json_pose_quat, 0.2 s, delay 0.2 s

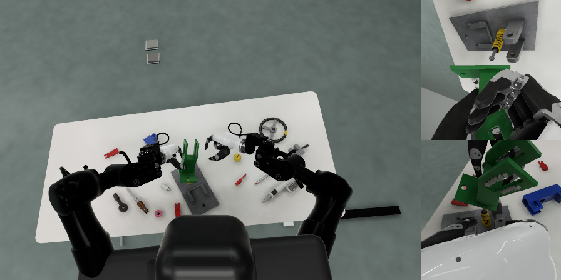R 435 -31 190, -28 80 -54, 95 29 -6, 39, tips -36 116 223, -30 170 204, -40 120 159, -60 125 150, -80 130 142. L 405 65 179, -17 -62 -76, 94 13 -32, 35, tips 36 118 224, 31 170 207, 41 123 159, 61 128 151, 82 135 145. Camera 22 -29 1224, 41 -1 -91, -6 -100 -2
{"right": {"position": [0.435, -0.031, 0.190], "rotation": [0.403, -0.534, -0.695, -0.263], "gripper": 0.039, "thumb": [-0.036, 0.116, 0.223], "index": [-0.030, 0.170, 0.204], "middle": [-0.040, 0.120, 0.159], "ring": [-0.060, 0.125, 0.150], "little": [-0.080, 0.130, 0.142]}, "left": {"position": [0.405, 0.065, 0.179], "rotation": [0.133, 0.577, 0.741, -0.317], "gripper": 0.035, "thumb": [0.036, 0.118, 0.224], "index": [0.031, 0.170, 0.207], "middle": [0.041, 0.123, 0.159], "ring": [0.061, 0.128, 0.151], "little": [0.082, 0.135, 0.145]}}

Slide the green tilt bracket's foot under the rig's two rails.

{"right": {"position": [0.409, 0.007, 0.167], "rotation": [0.520, -0.597, -0.544, -0.280], "gripper": 0.043, "thumb": [-0.036, 0.117, 0.223]}, "left": {"position": [0.405, 0.065, 0.180], "gripper": 0.000}}
